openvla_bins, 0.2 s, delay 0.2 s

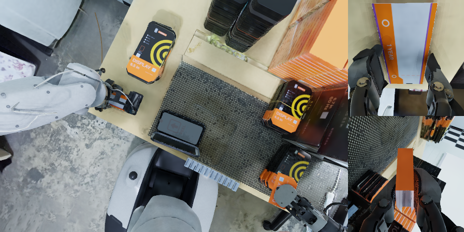R 294 205 547, -65 -59 47, -50 -13 -86, 14. L -221 -65 692, 0 -2 100, -38 93 2, 52. Camera 708, 0 3 -100

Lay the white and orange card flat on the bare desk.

128 128 128 128 128 128 21 128 128 129 128 128 128 101
